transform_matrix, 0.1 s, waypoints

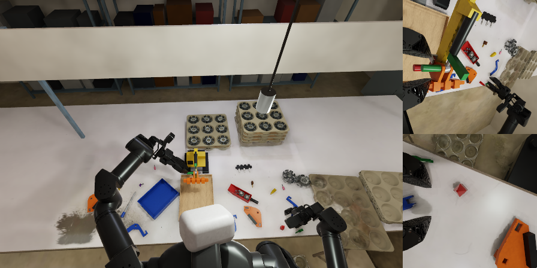R 273 -520 43, 14 9 -99, 91 39 16, 48. L 505 76 275, -30 -76 -57, -90 2 45, 34. Camera -57 16 1258, 64 -3 -77, -5 -100 0
right matrix: -0.396 0.907 0.139 0.273 0.918 0.388 0.086 -0.520 0.024 0.162 -0.987 0.043; gripper: 0.048
left matrix: 0.330 -0.895 -0.300 0.505 -0.644 0.019 -0.765 0.076 0.690 0.445 -0.570 0.275; gripper: 0.034

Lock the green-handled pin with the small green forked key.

right matrix: -0.297 0.955 0.001 0.217 0.955 0.297 -0.002 -0.585 -0.002 0.000 -1.000 0.044
left matrix: 0.325 -0.898 -0.298 0.504 -0.643 0.022 -0.766 0.075 0.694 0.440 -0.570 0.275
